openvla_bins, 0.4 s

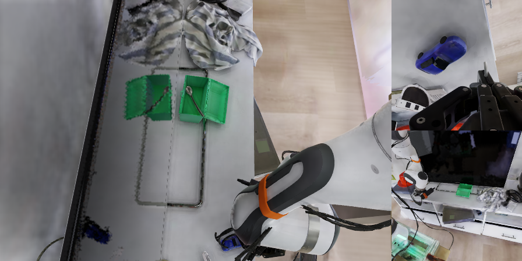R 146 328 720, -19 79 58, 92 36 -18, 2. Camera 828, 1 -35 -94

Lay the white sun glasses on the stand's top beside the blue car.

128 129 128 128 128 127 0
